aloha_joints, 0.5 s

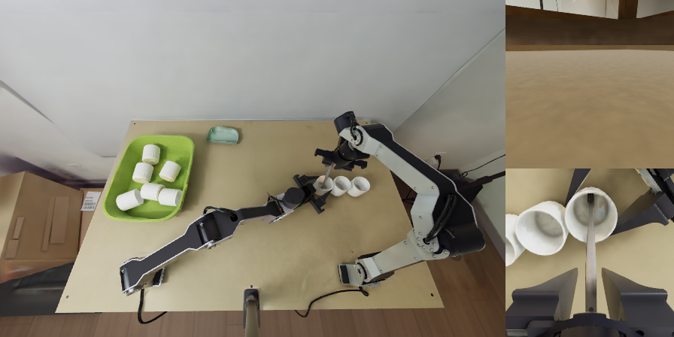R joints 11 102 80 -59 5 28, 359 -302 102, 16 -6 -98, 32 95 0, 30. L joints -64 157 106 46 -4 0, 306 -284 46, 48 -87 -9, 88 48 0, 61. Camera 40 3 702, 46 -1 -89, -1 -100 1
[-1.122, 2.747, 1.858, 0.796, -0.064, -0.004, 0.70, 0.189, 1.785, 1.396, -1.028, 0.080, 0.484, 0.34]

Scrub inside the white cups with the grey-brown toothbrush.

[-1.122, 2.747, 1.859, 0.796, -0.064, -0.004, 0.23, 0.188, 1.805, 1.397, -1.023, 0.077, 0.482, 0.00]
